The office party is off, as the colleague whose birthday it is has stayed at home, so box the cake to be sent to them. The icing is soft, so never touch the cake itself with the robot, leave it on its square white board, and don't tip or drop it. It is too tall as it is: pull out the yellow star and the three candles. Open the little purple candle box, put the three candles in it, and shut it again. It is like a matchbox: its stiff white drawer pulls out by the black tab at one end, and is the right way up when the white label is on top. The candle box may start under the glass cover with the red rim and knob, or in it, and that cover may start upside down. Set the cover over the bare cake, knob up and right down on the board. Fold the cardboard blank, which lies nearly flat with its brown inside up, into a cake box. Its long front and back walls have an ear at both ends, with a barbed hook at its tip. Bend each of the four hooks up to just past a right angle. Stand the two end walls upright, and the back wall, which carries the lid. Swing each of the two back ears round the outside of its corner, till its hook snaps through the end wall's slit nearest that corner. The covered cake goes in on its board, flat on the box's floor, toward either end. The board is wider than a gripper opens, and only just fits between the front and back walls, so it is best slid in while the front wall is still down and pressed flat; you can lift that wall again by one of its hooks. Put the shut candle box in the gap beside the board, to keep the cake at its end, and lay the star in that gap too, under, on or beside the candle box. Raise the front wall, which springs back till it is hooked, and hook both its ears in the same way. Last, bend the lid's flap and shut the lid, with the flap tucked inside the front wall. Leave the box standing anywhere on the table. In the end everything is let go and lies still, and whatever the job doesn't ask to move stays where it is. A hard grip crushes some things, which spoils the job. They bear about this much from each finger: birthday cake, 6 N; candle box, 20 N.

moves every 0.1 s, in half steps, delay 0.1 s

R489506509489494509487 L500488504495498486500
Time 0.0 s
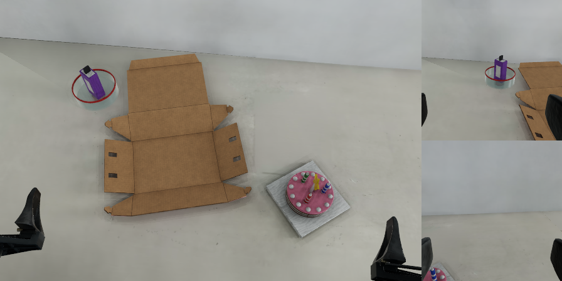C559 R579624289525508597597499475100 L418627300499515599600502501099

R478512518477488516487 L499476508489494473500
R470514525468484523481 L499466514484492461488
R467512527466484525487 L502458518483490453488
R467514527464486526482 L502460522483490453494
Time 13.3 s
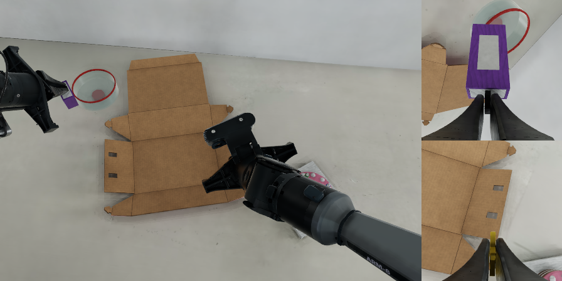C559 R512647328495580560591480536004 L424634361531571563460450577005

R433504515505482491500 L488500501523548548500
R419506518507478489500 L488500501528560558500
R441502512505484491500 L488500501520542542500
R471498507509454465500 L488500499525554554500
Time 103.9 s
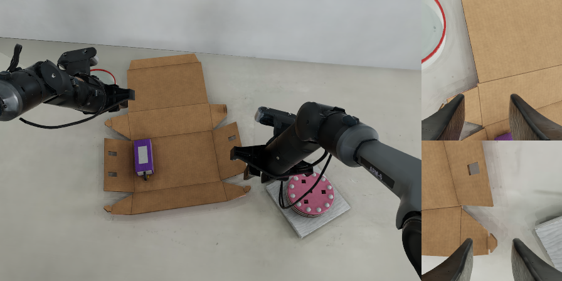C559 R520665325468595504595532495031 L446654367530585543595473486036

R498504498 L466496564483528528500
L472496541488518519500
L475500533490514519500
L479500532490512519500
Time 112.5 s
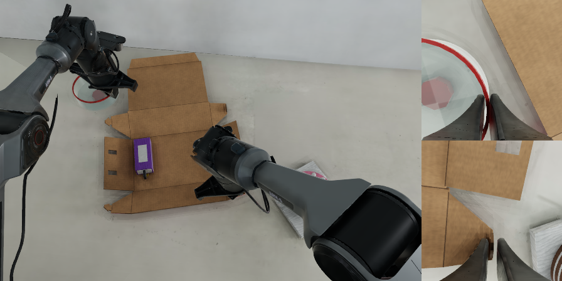C559 R517672322529595513590468529011 L438669384507599513593499464004

R496498502 L510416483504486478498
R494498503 L512414483504486476498
R496498504 L514404477505484473498
R496498504 L517400466505482471498
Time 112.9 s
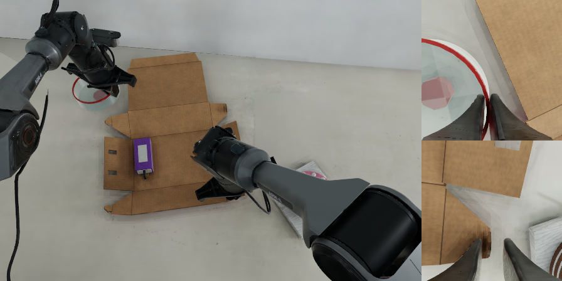C559 R517672322530595512590468530016 L440663381515598513594489469004

R496498502 L519412466503484474498
R490476499 L524406461505482469498
R483452496 L530398453507478465498
R487440491499508512500 L533398445504476463498
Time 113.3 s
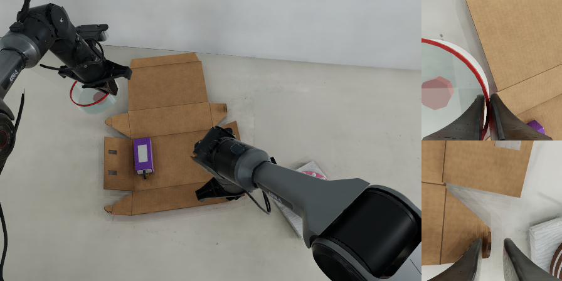C559 R517672321530595512590468530016 L443654374528595513594475478004

R487434489496516524500 L535398446504478463498
R489446489497516526500 L528414459505482471498
R497450488495520529515 L528420457505482471498
R501452486493520529515 L530420453505482469498
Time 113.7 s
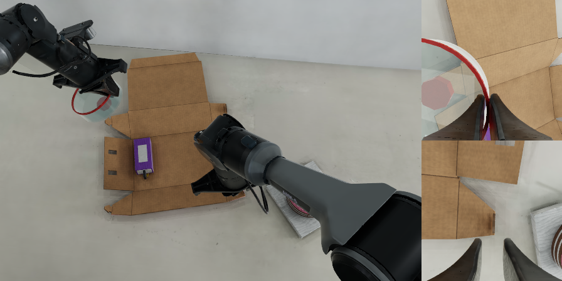C559 R515664319521597509595478524020 L448643365542589516591459490004

R501460486493518527508 L526426457505484473498
R500458484493518527500 L530422455505482471498
R500456482493520529500 L531420451505482469498
R498460484495518527500 L528426455503484472498
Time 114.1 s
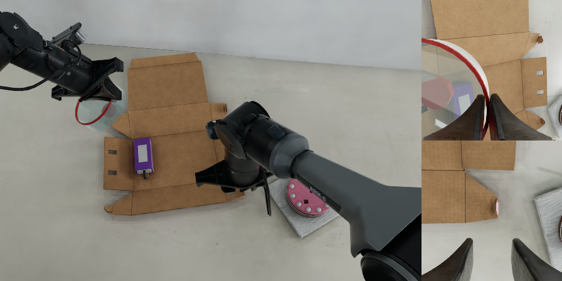C559 R515658316508600503599492514031 L452635356552583520585447499004

R496458484495520529500 L530424453505484471498
R498456482493520531500 L533424447505482469498
R498458484495518529500 L531428451505484471498
R496456484495518531515 L533426449505484469498
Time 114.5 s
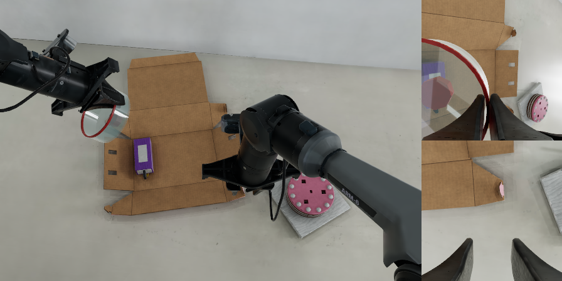C559 R514652313494600499600506502031 L456628347561575525576435509004

R494456484495520531515 L535426444505484469498
R495458486497518528508 L533430447505486471498
R495456488497518530500 L535428444507488469498
R495456486497520530500 L540426440507488467498
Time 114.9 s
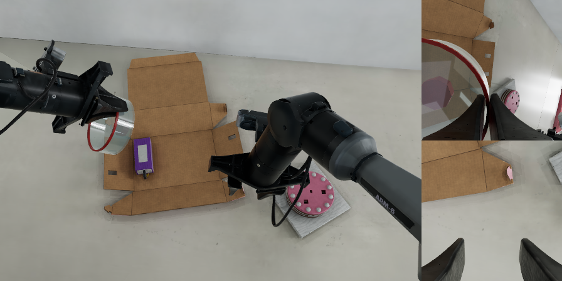C559 R514647309479598496597521491045 L460621338568566531564425516004

R495458488497520530500 L540428440507490467498
R495456488497520530500 L544428435507492467498
R495454488497520530500 L544426433507494465498
R495456488497518528500 L542428436507494467498
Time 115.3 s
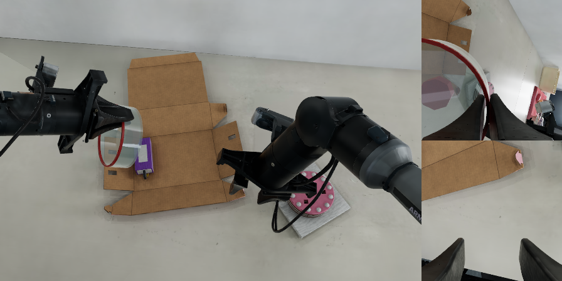C559 R513641306464593496592534479045 L465614329575554537551416520004

R495454488497518530515 L544428433505496465498
R495454486497518530515 L545428429504498463498
R495454486497518530508 L544430431504500463498
R494454484497520530500 L543430429502504464498
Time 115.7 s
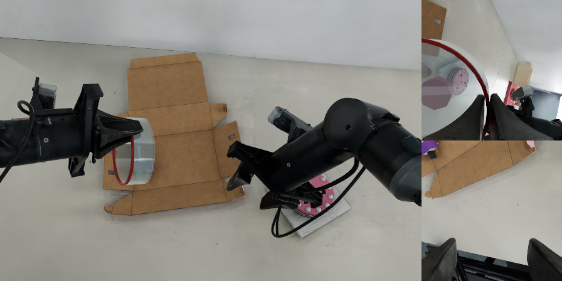C559 R512635303450587497582546468059 L471607318582541540535409522004

R494452484497520530500 L545430427502508464498
R495454486497520528500 L543432429501508466498
R495452486497520530500 L545434427498512464498
R494450484497522532500 L547434425494514462498
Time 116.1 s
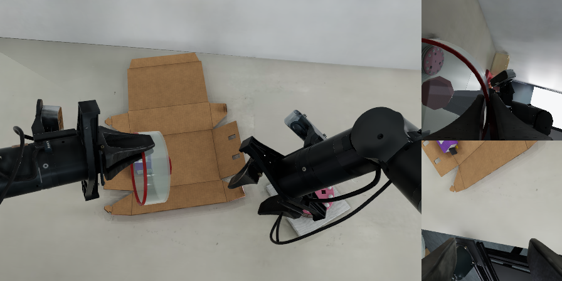C559 R511629300438578501570556457059 L477601308588528539520405523004

R497456486497518528500 L540438434495514468498
R494450484497520532500 L546442433489518469498
R494446482496522537500 L554446432485522469498
R495456486499518528500 L543454448488518475498
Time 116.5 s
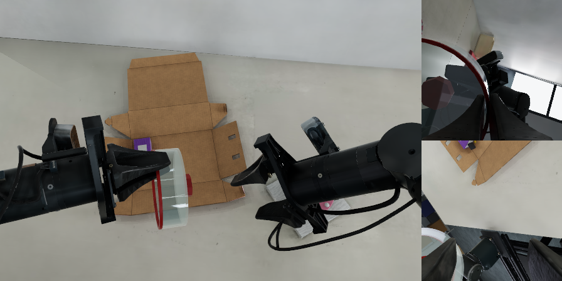C559 R510623297427568506555564447059 L484597299593518532508404528004

R494452484497520530500 L525460467494512482498
R494448482495522533500 L509468485499506490498
R495456488497518526500 L505472489503504492498
R493456489497518526500 L505472487503504492498
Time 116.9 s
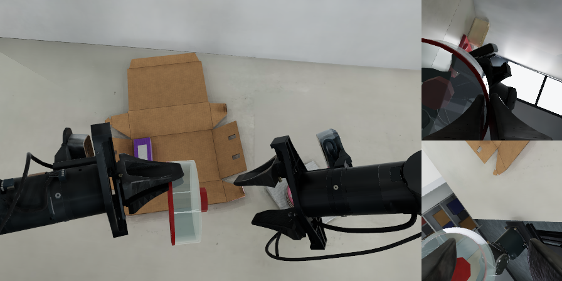C559 R509617294418556513538570439059 L488595295595513527504406533004

R493458489497518526500 L505472487503506492498
R495458490497520526500 L505476489503506494498
R498466496498516520500 L503478490506504495498
R496470498500514518500 L501482492506504495498
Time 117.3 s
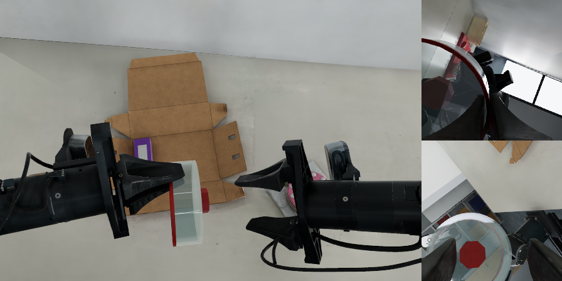C559 R508612291413546519524572434059 L488594295596512527502406534004

R494474499500512516500 L501486494
R492474499500512516500 L502490496
R490474497500512516500 L500494500
R489474495500512516500
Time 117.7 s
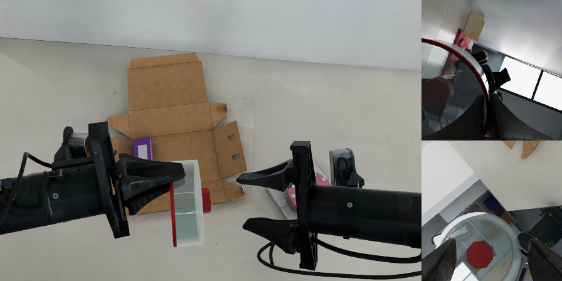C559 R507609291412540524514572432059 L489592294596510525501405532004

R489474495500510516500
R494478499501508512500
R496482500501504508500
R498486500
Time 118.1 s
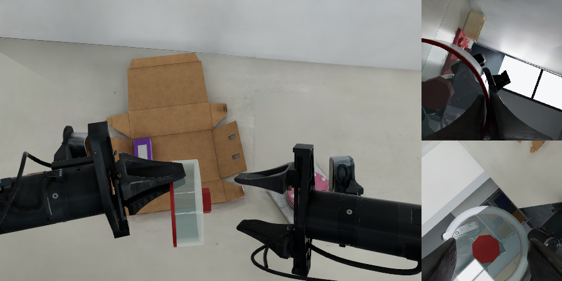C559 R506607290411535528507572431059 L489592294596510525501405532004

R498488500
R498488500
R498488500
R500490500
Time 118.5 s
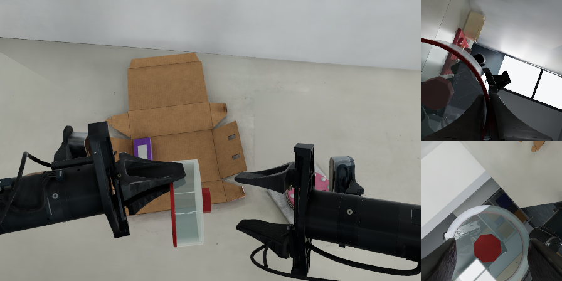C559 R506607290410534528506572430059 L489592294596510525501405532004

R500492500
R500494500
hold
hold
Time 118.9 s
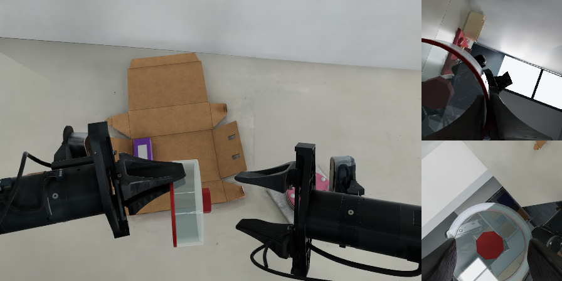C559 R505606290410534528505572431059 L489592294596510525501405532004

hold
R482498502511496507500
R468498503519494514500
R470502505517494512500
R472508505509498507495
R474512505502500502495
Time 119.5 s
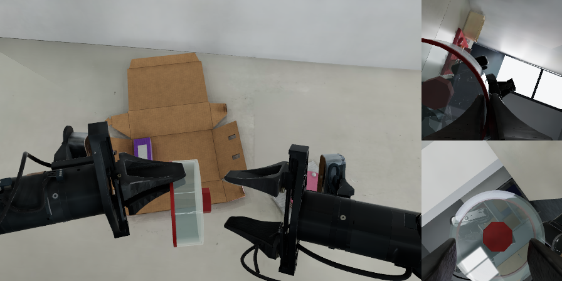C559 R501603290407524529502579438058 L489592294596510525501405532004

R474514503
R482514504
R484514504498500496493
R484514504498500496493
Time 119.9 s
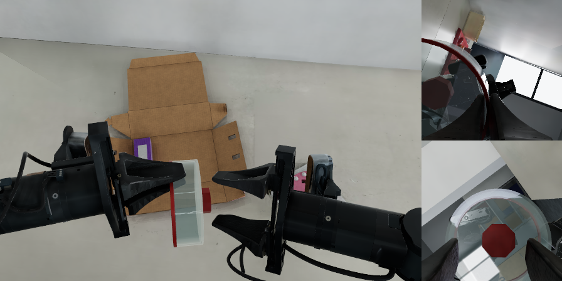C559 R498604290407523529501579439054 L489592294596510525501405532004

R482512502
R482508504
R482506504
R486504505
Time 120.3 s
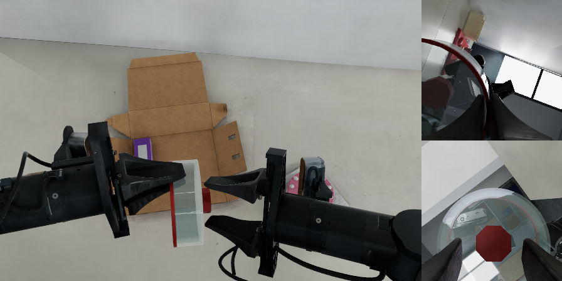C559 R495605289407524529501578438049 L489592294596510525501405532004

R493506507
R497506506
R497506506
R497506506
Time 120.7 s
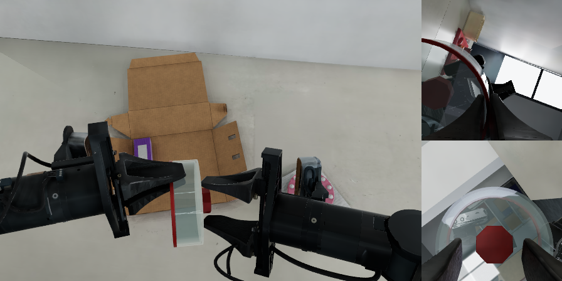C559 R494605289407524529501578438049 L489592294596510525501405532004

R497506506500500498494
R498504504500500498494
hold
hold
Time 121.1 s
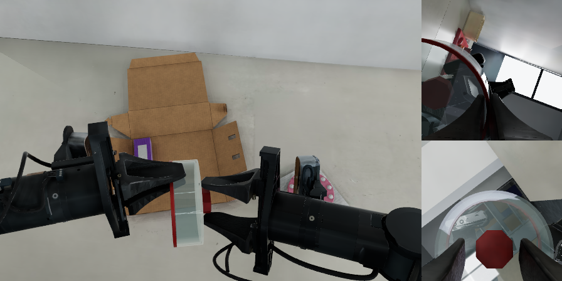C559 R494605290408525529502578438044 L489592294596510525501405532004

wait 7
R500502500500500500492
R500502500500500500492
R500502500500500500485
R500500500500500500485
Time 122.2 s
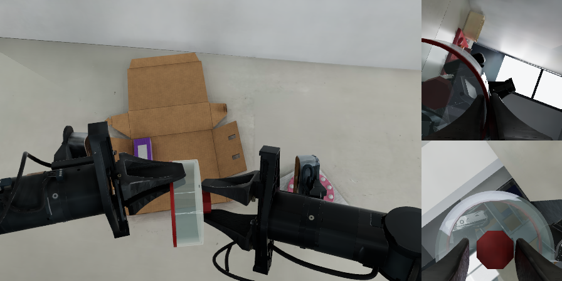C559 R494605290408525529502578438035 L489592294596510525501405532004

R500500500500500500485
R500500500500500500485
R500500500500500500492
R500500500500500500492
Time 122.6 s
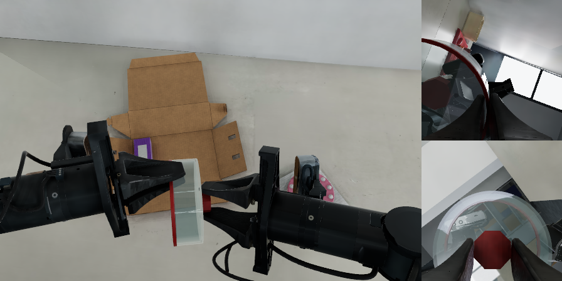C559 R494605290408525529502578438030 L489592294596509525501405532004

R500500500500500500492
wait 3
L500500500500500500521
L500500498500500500521
L500502500498500500515
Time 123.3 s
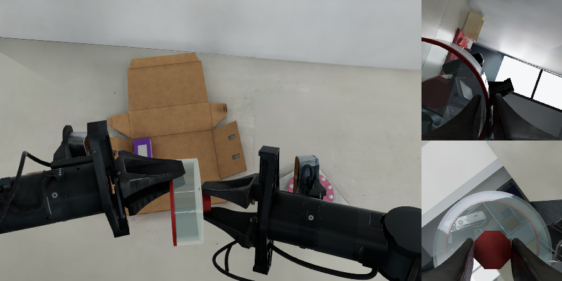C559 R494605290408525529502578438030 L489591294596509525501405532015

hold
hold
hold
hold
hold
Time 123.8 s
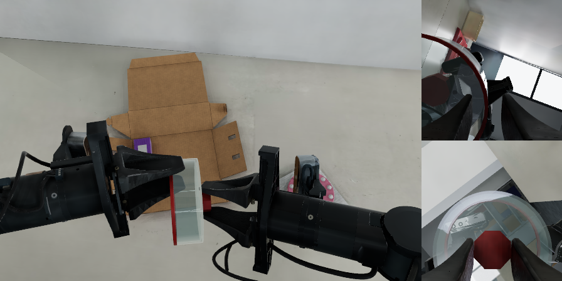C559 R494606291408525529502578438030 L489591294596509525501405532023

hold
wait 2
L480500498
L460500498
L445500493
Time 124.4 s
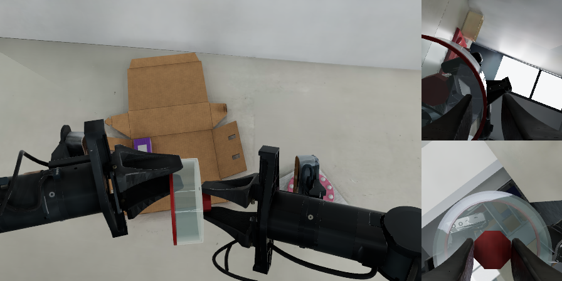C559 R494606291408525529502578438030 L487591294596509526500405532023

L443504488
L443528493505492514500
L444550503510482523500
R517510504507494489490 L447570515511478533500
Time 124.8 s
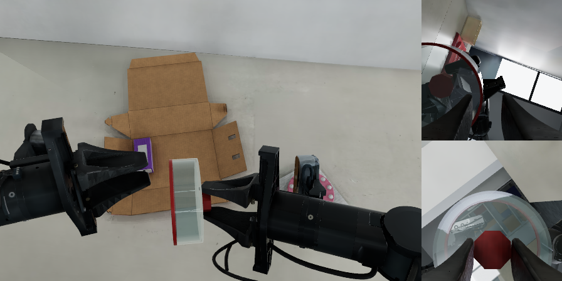C559 R494606291408525529502578438030 L477591294595510529501405530023

R535520513512490477490 L448580521509478535500
R535518513512490477490 L462564520507484529500
R536522519514492475490 L462568522503486530500
R538528522513490473490 L458572526501484532500
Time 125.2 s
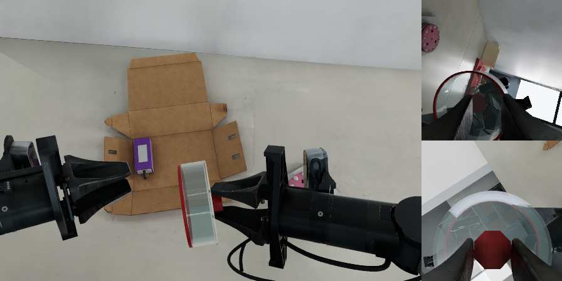C559 R498608291409533526513581443030 L471601296589524538514405526023

R534526523512492475490 L460568524501486530500
R537528525513492473490 L456572526497488532509
R539528524515490472490 L455578529495490535509
R537526525516492474490 L458572526495492533505
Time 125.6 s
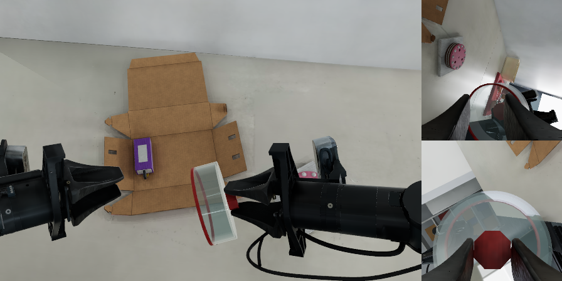C559 R504613294413544523528582449030 L465610299582538542528408527029

R539528526515492472490 L456578526491496533500
R541532528517490470490 L455584529487498533500
R537528527516492474490 L458576526487498531500
R539530528515492472490 L458574526487502531500
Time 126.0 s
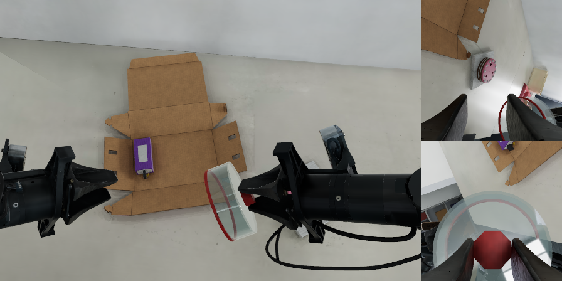C559 R510618297419555522543580458030 L459621302574553540542416533031

R541532530517490470490 L457576528485504534500
R537528529515492472490 L462562526489506529500
R539530530517492472490 L461564528487508529500
R543534532517492468490 L459572530485512532500
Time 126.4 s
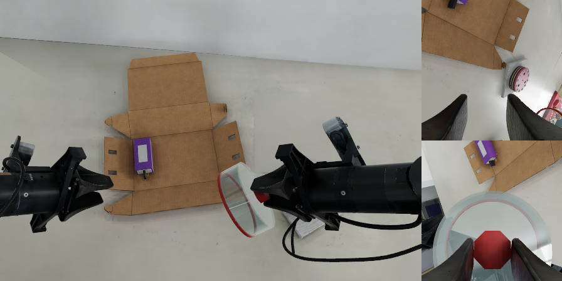C559 R516623300427565522557575468030 L454632305566568532556427540031

R539528530516494474490 L464558526488512525500
R542530534517494472490 L462564526489514527500
R546532538521492468490 L462570526487518529500
R540526534518496474490 L468558523490516525500
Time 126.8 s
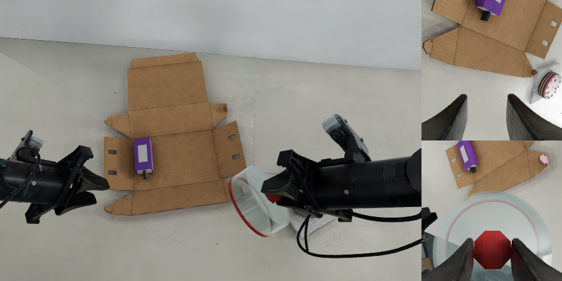C559 R522628302435573521570568478030 L449642309558579520567440542031

R544530538519494472490 L468562523490520525500
R546534542521494468490 L466570523490524525500
R540526538519496472490 L474558521492520521500
R544530540521494470490 L476562520492526523500
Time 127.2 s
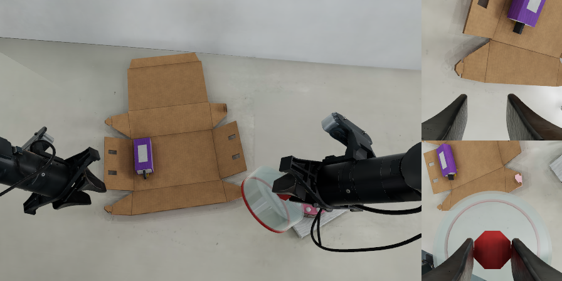C559 R528633305446581524580558487030 L444652312550587507578452540031

R546534542523492466490 L480568520490530525500
R553540545526488461490 L485554515494524519500
R557544545528488459490 L489532509499514512500
R556548543528486457490 L495512507503508506500
